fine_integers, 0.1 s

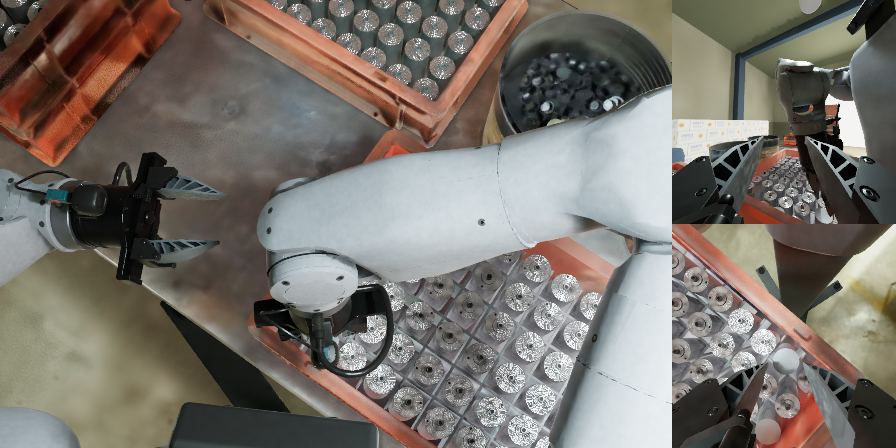R 199 -4 123, -17 -4 -98, -21 98 0, 42. L 282 114 264, 0 -95 31, -100 0 0, 48. Camera 69 -32 999, 29 3 -96, 11 -99 0
19935,-352,12251,3053,-29478,320,4166,28177,11435,26359,9703,-9751,13391,4805

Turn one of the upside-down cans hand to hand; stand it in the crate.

19955,-348,11572,2991,-29474,315,4002,28174,11416,26348,9709,-9751,13385,4822
